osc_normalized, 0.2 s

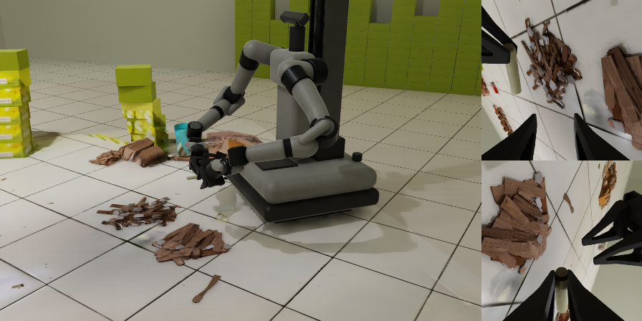R 384 32 192, 16 87 -47, -3 48 88, 11. L 408 122 199, 28 -67 -68, -13 68 -72, 33. Camera 848 1689 876, -33 -88 -34, -94 35 0

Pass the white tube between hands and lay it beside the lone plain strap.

[0.000, 0.002, -0.002, 0.010, -0.007, -0.001, 0.96, -0.019, -0.135, 0.062, -0.093, -0.033, -0.078, 0.24]
